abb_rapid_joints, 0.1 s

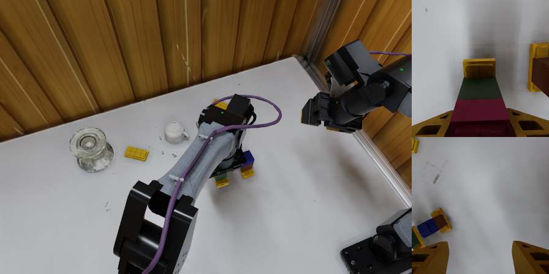R joints 11 79 72 -63 0 40, 295 -252 193, 34 7 -94, -45 -87 -22, 49. L joints -47 127 107 -65 -3 -45, 315 -12 79, 11 -3 -99, -3 -100 3, 32. Camera 5 145 803, 49 -19 -85, -36 -93 0
T_ROB_R: MoveAbsJ [11.0,78.6,71.9,-63.1,-0.2,40.2], vmax, fine, tool0;
T_ROB_R: g_MoveTo 49.4;
T_ROB_L: MoveAbsJ [-46.9,126.5,107.3,-65.3,-3.4,-45.2], vmax, fine, tool0;
T_ROB_L: g_MoveTo 31.5;

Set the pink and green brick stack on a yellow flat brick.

T_ROB_L: MoveAbsJ [-45.7,127.4,106.7,-65.0,-3.9,-46.0], vmax, fine, tool0;
T_ROB_L: g_MoveTo 0.0;
